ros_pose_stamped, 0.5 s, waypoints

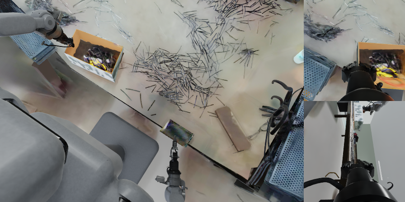R 281 -266 37, 87 49 -1, 1 1 100, 15. L 405 514 86, 14 -1 -99, 26 -96 5, 6. Camera 171 -185 1155, 19 12 -97, 54 -84 0
right_pose: {position: {x: 0.2810, y: -0.2660, z: 0.0369}, orientation: {x: 0.358, y: 0.615, z: 0.607, w: 0.355}}
right_gripper: {position: 0.0147}
left_pose: {position: {x: 0.4049, y: 0.5140, z: 0.0865}, orientation: {x: 0.989, y: 0.133, z: 0.069, w: 0.014}}
left_gripper: {position: 0.0061}

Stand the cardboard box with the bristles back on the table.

right_pose: {position: {x: 0.2811, y: -0.2637, z: 0.0571}, orientation: {x: 0.358, y: 0.612, z: 0.609, w: 0.355}}
right_gripper: {position: 0.0005}
left_pose: {position: {x: 0.4106, y: 0.5163, z: 0.1089}, orientation: {x: 0.988, y: 0.133, z: 0.075, w: 0.011}}
left_gripper: {position: 0.0000}
